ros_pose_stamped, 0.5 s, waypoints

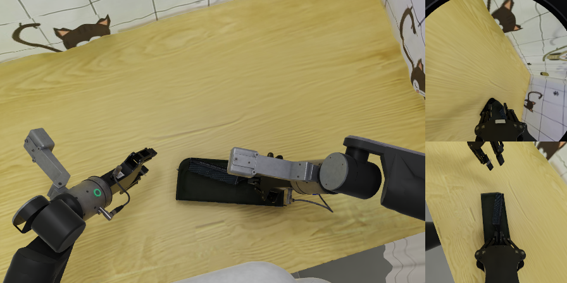R 283 -128 68, 29 42 -86, 88 -47 6, 7. L 366 65 101, 37 -59 -72, 37 -62 69, 37. Camera 110 9 1078, 26 -8 -96, -29 -96 0
right_pose: {position: {x: 0.2833, y: -0.1282, z: 0.0684}, orientation: {x: -0.824, y: -0.501, z: -0.241, w: 0.108}}
right_gripper: {position: 0.0069}
left_pose: {position: {x: 0.3658, y: 0.0651, z: 0.1008}, orientation: {x: 0.893, y: 0.252, z: 0.104, w: 0.359}}
left_gripper: {position: 0.0368}

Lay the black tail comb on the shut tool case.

right_pose: {position: {x: 0.2806, y: -0.1255, z: 0.0672}, orientation: {x: -0.819, y: -0.509, z: -0.241, w: 0.110}}
right_gripper: {position: 0.0000}
left_pose: {position: {x: 0.3658, y: 0.0652, z: 0.1007}, orientation: {x: 0.893, y: 0.252, z: 0.105, w: 0.359}}
left_gripper: {position: 0.0376}
